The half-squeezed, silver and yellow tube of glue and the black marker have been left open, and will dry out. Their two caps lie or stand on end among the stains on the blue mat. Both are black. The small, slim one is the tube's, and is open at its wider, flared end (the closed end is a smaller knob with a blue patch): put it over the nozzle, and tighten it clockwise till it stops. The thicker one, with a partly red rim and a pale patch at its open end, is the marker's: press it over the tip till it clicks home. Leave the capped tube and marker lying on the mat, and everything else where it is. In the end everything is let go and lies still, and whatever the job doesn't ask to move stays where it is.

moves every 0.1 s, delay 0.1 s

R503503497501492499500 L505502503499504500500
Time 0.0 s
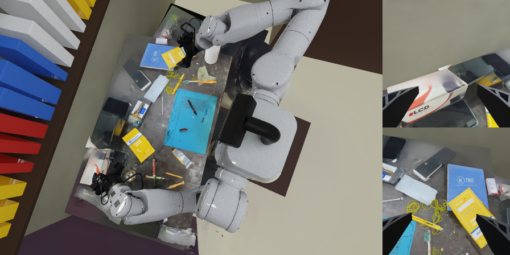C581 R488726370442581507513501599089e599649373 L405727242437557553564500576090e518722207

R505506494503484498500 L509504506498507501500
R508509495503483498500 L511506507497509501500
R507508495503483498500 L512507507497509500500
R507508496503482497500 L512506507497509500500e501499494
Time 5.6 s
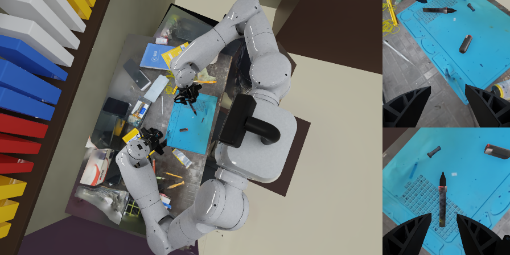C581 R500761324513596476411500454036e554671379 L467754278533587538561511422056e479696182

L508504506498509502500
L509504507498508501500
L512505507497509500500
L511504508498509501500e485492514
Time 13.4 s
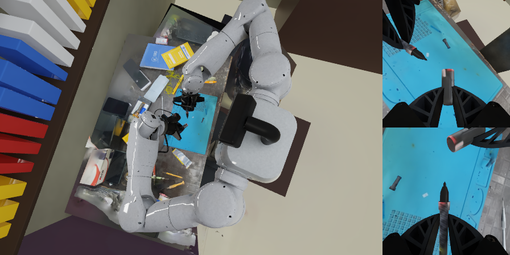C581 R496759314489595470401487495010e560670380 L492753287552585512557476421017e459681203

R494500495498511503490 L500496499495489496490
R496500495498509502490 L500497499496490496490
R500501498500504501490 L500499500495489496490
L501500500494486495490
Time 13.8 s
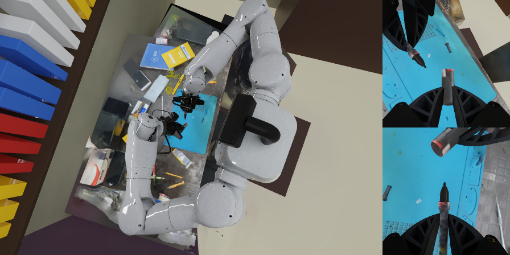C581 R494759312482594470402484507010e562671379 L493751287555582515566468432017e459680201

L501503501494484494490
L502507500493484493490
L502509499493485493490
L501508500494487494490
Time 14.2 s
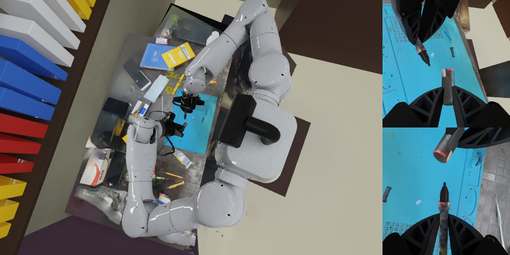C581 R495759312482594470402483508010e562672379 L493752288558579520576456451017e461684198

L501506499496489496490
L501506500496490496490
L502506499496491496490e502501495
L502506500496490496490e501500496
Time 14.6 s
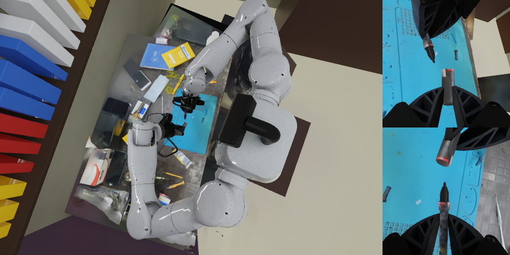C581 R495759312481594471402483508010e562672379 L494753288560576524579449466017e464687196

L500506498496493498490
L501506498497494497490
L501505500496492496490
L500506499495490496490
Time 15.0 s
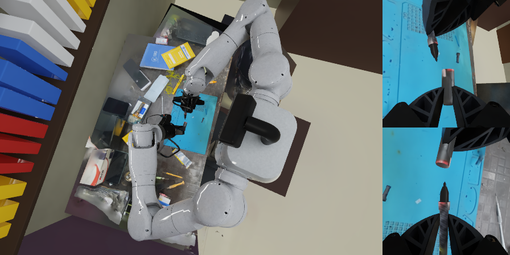C581 R495759312481594471402483508010e562672379 L494755288560575527580444478017e465687194

L500505499497493497490
L500505499497493498490
L501506499496491497490e497493497
L502506499495491496490
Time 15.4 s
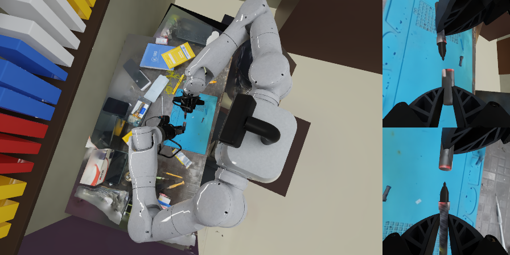C581 R495759312481594471402483508010e562672379 L494757289560573531579439491017e465687193

L500504499497494498490
L500503498498497499490
L501502498e497495500
L501501499e497495501
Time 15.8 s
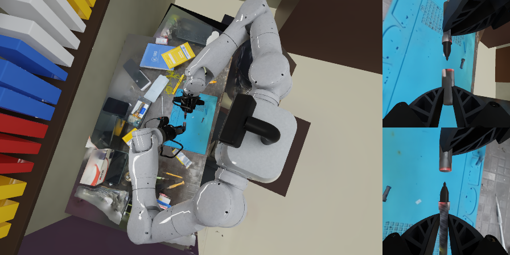C581 R495759312481594471402483508010e562672379 L494757289560572533577436499017e465686192

L499501499
hold
hold
hold
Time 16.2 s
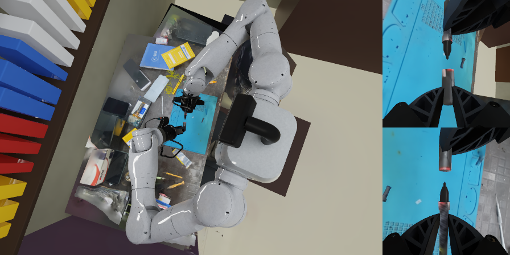C581 R495759312481594471402483508010e562672379 L494758288560573533577437499017e464685192

hold
L500502504
L500502509
L501502513
L501501514e490492516
L501501515e488489517
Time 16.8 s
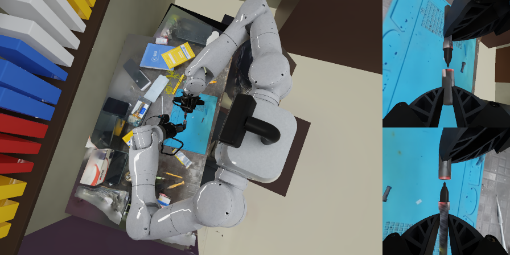C581 R495760312482594470402483508010e562672379 L495758292560573533577436499017e463686196

L499501514
L500501515
L500501513
L500501511e492490514
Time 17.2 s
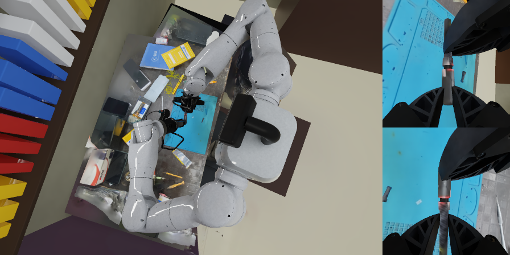C581 R495760312482594471402483508010e562672379 L495759297560573532577436499017e460683202

L500500508e490485512
R499498497 L499499507
R499498496 L499499508
R499498496 L500499510
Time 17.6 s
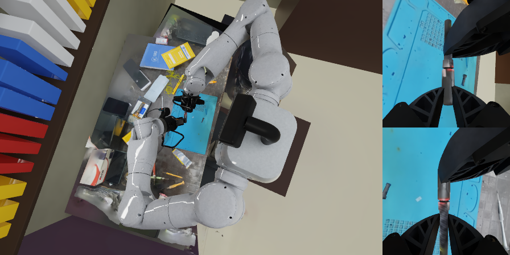C581 R495760313482594472402484509010e562671379 L495759299561573532577436500017e458680206

R500498496 L500499510e493487513
R500497494 L501499511e491484515
R499497492 L499498509
R499496491498498501490 L499497508
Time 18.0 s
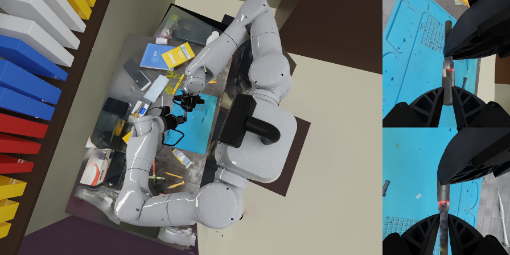C581 R495761315482595473402484509011e562671379 L495760301561573531577436500017e456677209

R499496491497498501490 L500497507
R499496491497498501490 L500497506
R499496491498498501490 L500497506
R500496490498498501490 L500497506
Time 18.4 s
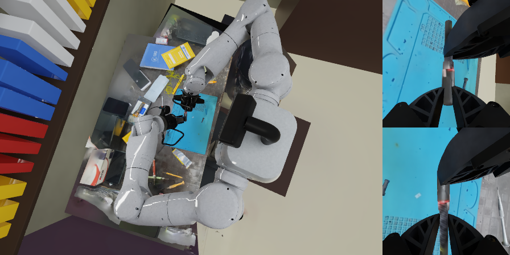C581 R495761315482594473402484509011e563671379 L495760301560573531577436500017e456677210

R500496490498498501490 L500497506
R500496490498498500490 L500497506
R500496490498498500490 L500497506
R500496490498498501490 L500497506
R500496490497498501490 L500497506
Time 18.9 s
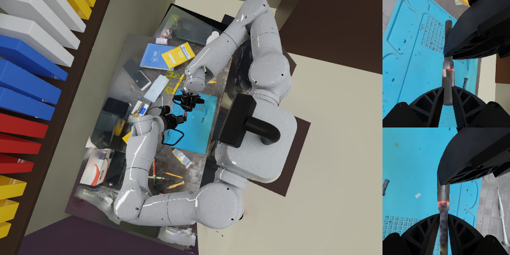C581 R495761315482595473402484509011e562671379 L495760301560573531577436500017e456677210

R500496490497498501490 L500497506
R500496490498498501490 L501497506
R500496490498498500490 L501497506
R500496490498498500490 L500497506
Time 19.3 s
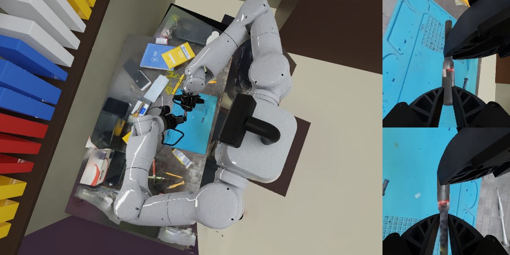C581 R495761315482594473402484510011e563671379 L495760301560573531577436500017e456677210

R500496490497498501490 L500497506
R500496490497498501490 L501497506
R500496490498498501490 L501497506
R500496490498498500490 L501497506
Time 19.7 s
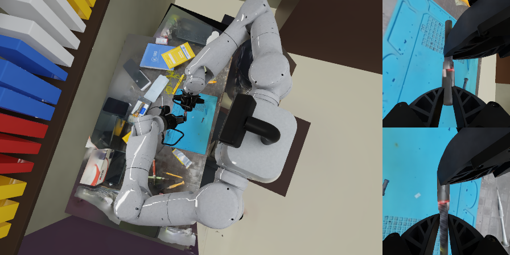C581 R495761315482594473402484510011e563671379 L495760301560573531577436500017e456677210

R500496490498498500490 L500497506
R500496490498498501490 L500497506
R500497490497498501490 L501497506
R500497490497498501490 L501497506
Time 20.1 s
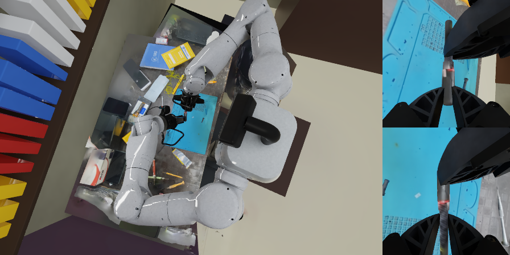C581 R495760315482594473402484510011e562671379 L495760301560573531577436500017e456677210

R500496490498498500490 L501497506
R501496490498498500490 L501497506
R500496490498498501490 L501497506
R500496490497498501490 L501497506
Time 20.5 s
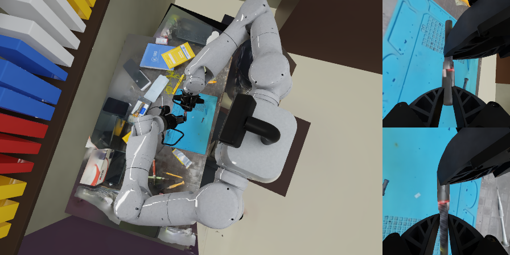C581 R495761315482595473402484510010e562671379 L495760301560574531577437500017e456677210

R500496490497498501490 L501497506
R501496490498498500490 L501497506
R501496490498498500490 L501497506
R500496490498498501490 L501497506
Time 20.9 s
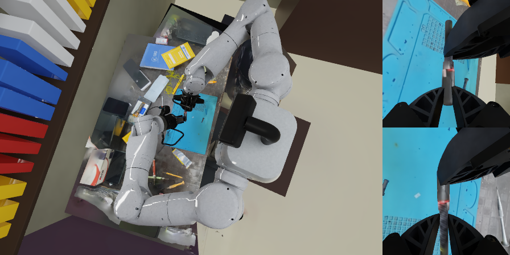C581 R495760315482594473402484510010e563671379 L495760301560574531577437500017e456677210

R500497490498498501490 L501497506
R500496490497498501490 L501497506
R500496490497498501490 L500496500
R501496490498498500490 L500496494
R501497491 L500496490
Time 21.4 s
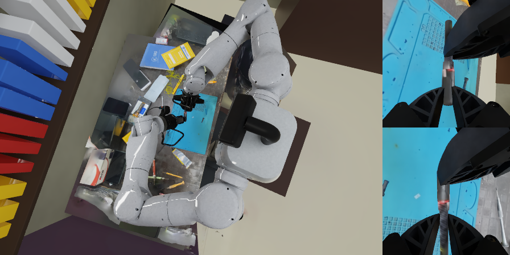C581 R494760314481594472402483509011e563671379 L495760301560573532577437500017e456676209

R501498494 L500497494502500500526e497489497
L500498499501500500526e496491502
L499499500500501501521
R499501503
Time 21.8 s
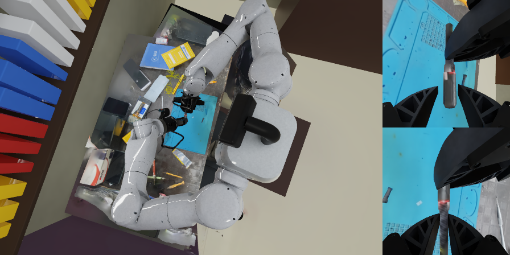C581 R495759312482594470402484508010e562672379 L495759299560573533577437499038e455674207

R499501502
R499501502
hold
R502503506501495499490 L498496497
R505505509501489498490 L496493494
R506506511502487497490 L494493491499499500500
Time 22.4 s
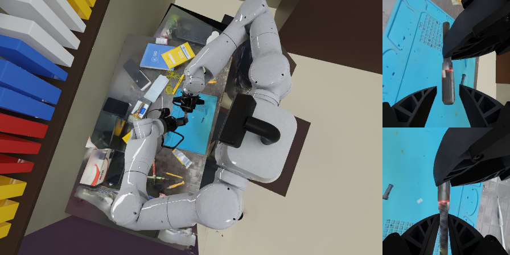C581 R495760313484594469401484502010e561671379 L495758298560573533577437498041e455672206

R506506512502488496490 L494494490498498501500e496484494
R505506511502488497490 L494496489497497502500e496483493
R505506511502488497490 L493498488496496504500
R506506510502487497490 L495500487496495505500
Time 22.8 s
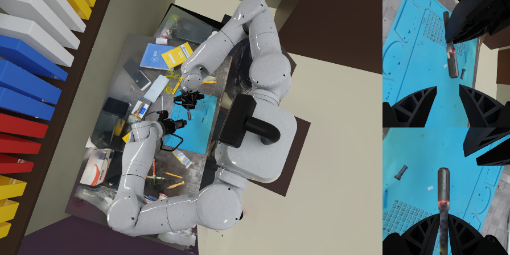C581 R498762317494595470402489484010e560670380 L493756294558575532579438503041e454668204

R505506510502487497490 L497501487495494505500
R506507510501488496490 L497500487495494504500e499486492
R506507511501488496490 L496499488495494504500e498483494
R505506511502488497490 L494501486495495506505
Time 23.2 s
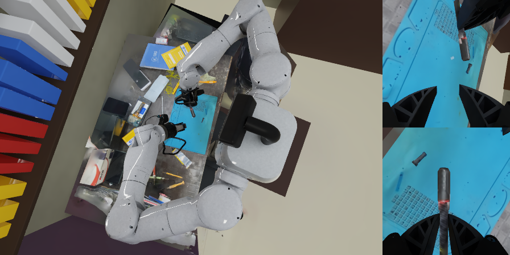C581 R500764320503596471406493468010e557670379 L492756290551580532581443512041e454665200

R505506510502487497490 L496501487495494505505
R505507509502489497490 L498501486495494504505
R504508508502491498490 L497501487495494504500e500488495
R503509505501494498490 L497501487495494505500e499487497
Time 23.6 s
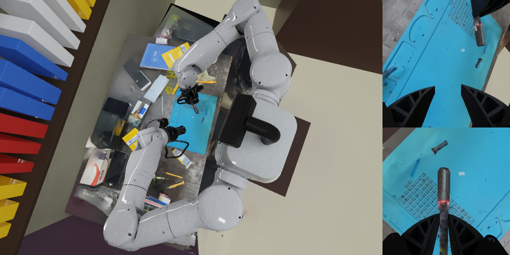C581 R502766325512596475412498452010e554670379 L490757285542586529584451523046e454662196

R502511502500497499490 L495501486495495506500
R501511501 L497500487495495505500
R503510500 L497501487495494504500
R502506499500500499521 L497501487495494504500
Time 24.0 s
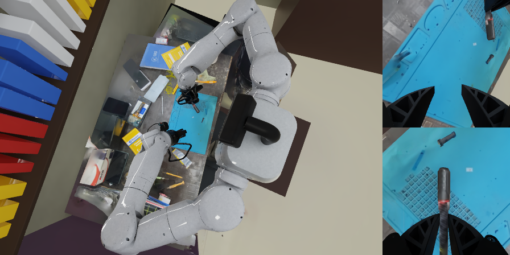C581 R502770326514596477415500447010e553671378 L489758279533591525585460534047e455658195

R502503499500500499521 L497501486495494505500
R501496499500500500516 L497501487495494505505
R502491500 L498501487495494504505
R501487499 L497501487495494504500
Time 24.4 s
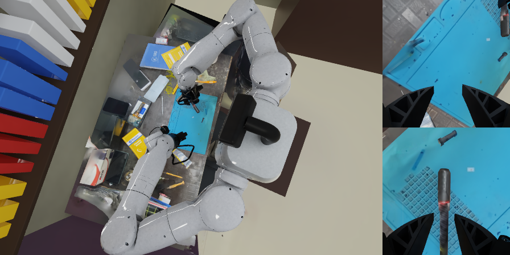C581 R503770326515596477415500447030e552671378 L487758274524595521584469544050e455657193

R500487499 L497501486494495504500
R500487499 L498501486494495505500
R500488500 L498501488495494505500
R500492500 L500501492497497502500
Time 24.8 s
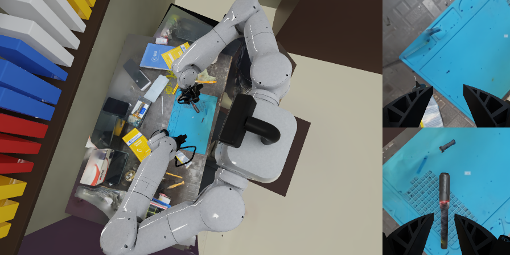C581 R503765326515596477415500447030e554669379 L486759268516598515582478553052e455656192

R500493500 L499501493498497502500
R501491499 L498501491497496503500
R500491499 L499501491496497502500
R500492499 L499501492497497502505
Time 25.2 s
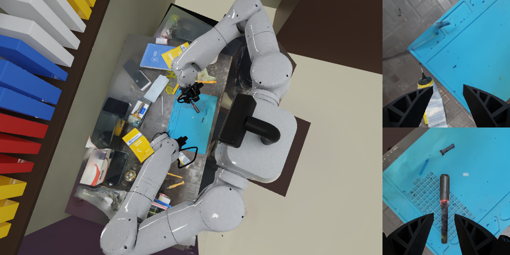C581 R503762326515596477415500447030e555668379 L485759266512598513580483557052e455656192

R501493500 L498501493497497503505
R501493500 L500501492497497503500
R501494499 L499500494498497502500
R500496499 L500500495498498501500
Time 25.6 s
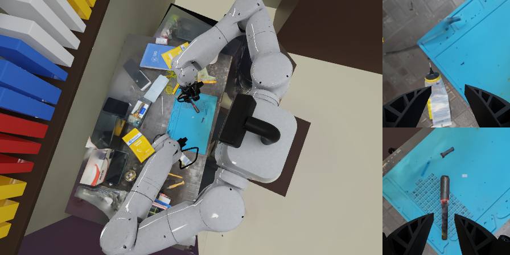C581 R503759326514596477415500447030e555667380 L484760263507599509578489562056e455655192

Re497495501 L499501495498498502500
Re497495501 L499501495498498502500
L501501495498498501500
R501501499 L500501495498498501500
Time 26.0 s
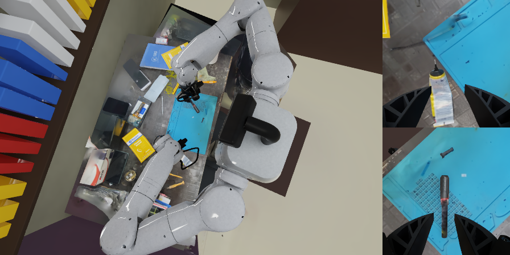C581 R502759327514596477415500447030e555666380 L484760261504600506576493564056e455655192

L501501495498498501500
L501501495498498501500
L501501495498498501500
L500501495498498501500
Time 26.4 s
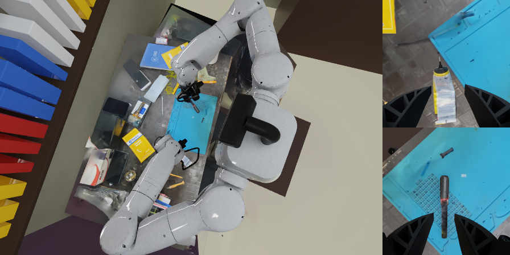C581 R502759326514596477415500447030e555666380 L483760259502600504574496567056e455656193

L501501495498498501500
L501501495498498501500
L501501495498499501500
L501501497
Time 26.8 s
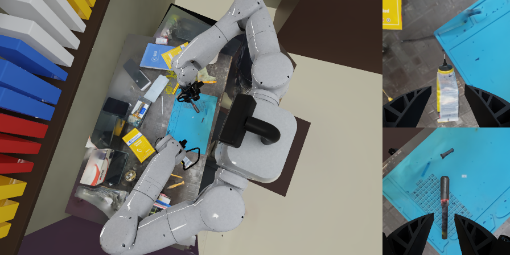C581 R503759326515596477415500447030e555666380 L483760257500600501572499569056e455656193

L501500498
hold
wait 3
R498500497500497501500e497500500
R493501489500490504500e490500498
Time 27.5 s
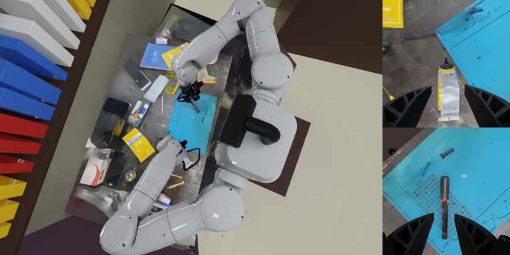C581 R503759326514596477416500446030e554666380 L483760257499600501572500569056e455656193

R487501478500479508500e480500496
R485500465499469512500e471498494
R486499456499461514500e464495491
R493498450499454514500e458493487
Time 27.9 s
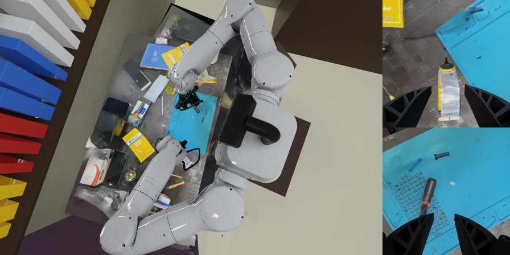C581 R497759316508598480439489422030e545665378 L483760257500600501572500569056e455656193

R501498447500449513500e454489483
R512499451501445511500e452485479
R523500459503443508500e453482475
R531502473505444505500e456479472
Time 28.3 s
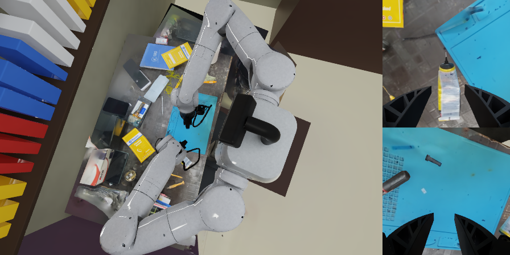C581 R498759296503599485511484402030e528660371 L483760257500600501572500569056e455656193

R534503487508447502500e461478470
R533504502511452501500e466478470
R529504511511458500500e472479472
R524503517510466499500e479482476
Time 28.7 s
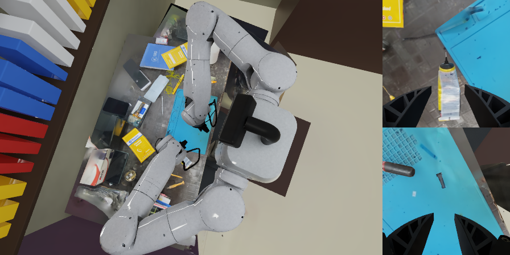C581 R510760292506600500574495433030e513652360 L483760257500600501572500569056e455656193

R516501517509475499500e485486481
R509500512506485499500e491492488
R503500504502494500500e496497495
hold
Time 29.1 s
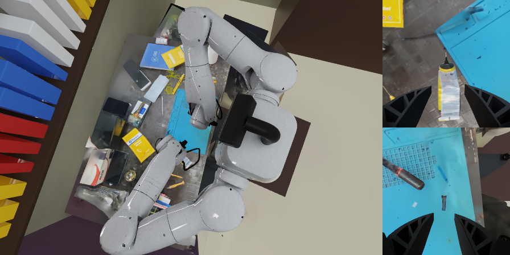C581 R516760298506599512591500458030e507647354 L483760257500600501572500569056e455656193

hold
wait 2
R500505501 L500505501
R500510502 L499510502
R501513502e490496485 L498513502
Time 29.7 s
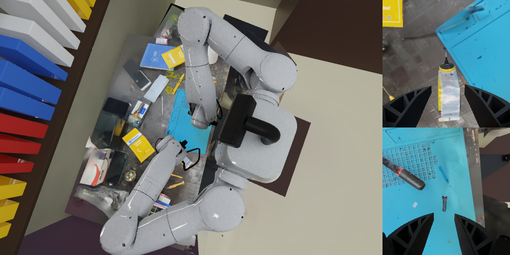C581 R516761298505599512591500459030e507647353 L483761257500600500572500569056e455656193

R501513502e488493481 L497513502
R499512505 L498513502
R500513503501501499500 L499513502
R501513501e494503490 L500513501
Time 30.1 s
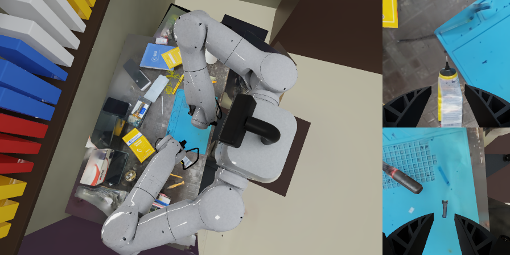C581 R516766299505599512591500459030e504647348 L482766257499600500572500569056e454659195

R501512501e493501489 L500513501
R500510503 L500511501
R500510502 L500510501
R501506501500500500470 L500506501500500500460
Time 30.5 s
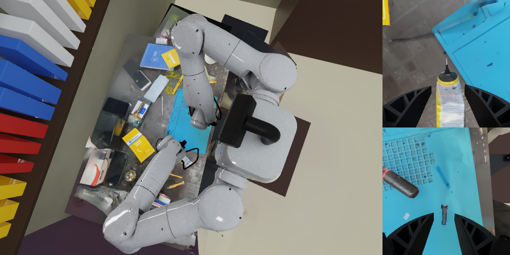C581 R516771299506599513591500458030e502648346 L482771257500600500572500569056e454661197

R501502500500500500470 L500503500500500500460
R500501500500500500483 L500501501500500500460
R500501500500500500491 L499501501500500500473
R500500500500500500491 L499501501500500500473
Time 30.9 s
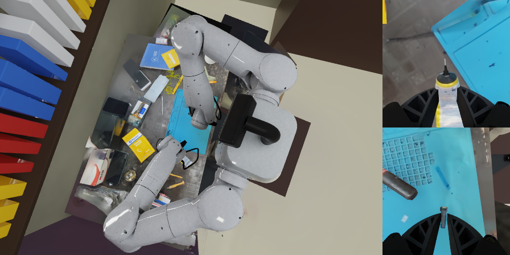C581 R517772300506599513591500458009e502649346 L482772257500600500572500569028e454662197

R500500499500500500491 L500501501501500500473
R500496499 L500496501
R500491500 L500491501
R499488500e499485497 L499488501
R499488500e499484496 L498488502
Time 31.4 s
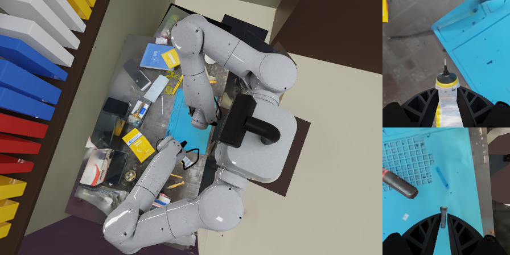C581 R517770300506599513591500459009e502648346 L483770257500600500572500569028e454661196

R500488500 L497487503
R501488500 L498487503
R500487500 L498487503e502499494
R500487500 L498487502e502499493
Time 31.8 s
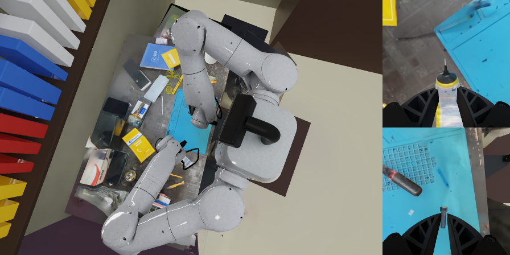C581 R517765300506599513591500459009e502642345 L482765257500600500573500569028e454658195

R500488500e501484497 L499488502
R500488500e501484495 L499488502
R500492500 L498492503
R501497500 L498496503
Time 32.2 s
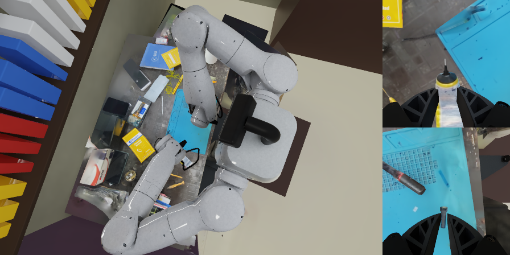C581 R516761300506599513591500458009e503637344 L483761257500600500572500569028e455657193

L499499502
L499499502
L499499502
L499499502
L499499502
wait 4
R497497496496499500491
R494495492491498501491
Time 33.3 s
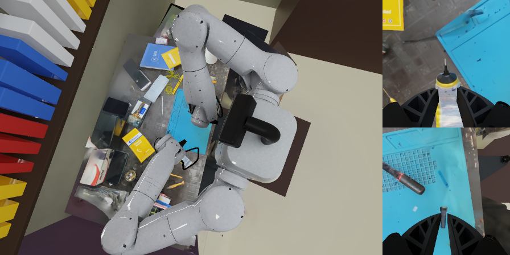C581 R517760299506599512591499459010e503636345 L482760257500600501572500569028e455657192

R492494491490498501491
R493494492490499500491
R492493492490499501491
R492493492490498501491
